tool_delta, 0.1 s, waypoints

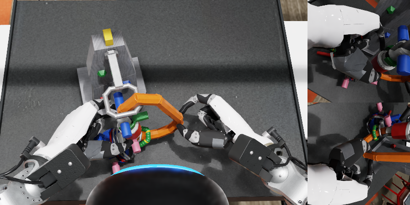R 70 748 310, -93 34 11, 10 -5 99, 17, tips 5 86 180, -5 120 178, -14 82 116, -32 84 115, -51 89 116. L -29 727 286, 89 41 20, 20 4 -98, 46, tips -3 -66 185, -12 -130 181, -21 -81 116, -38 -83 114, -56 -87 113. Camera 861, 3 91 42, 100 -3 0

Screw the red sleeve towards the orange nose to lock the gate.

R500500500501499501483t500499500i500499500m500500500 L503501500519500486508t500499500i500501500
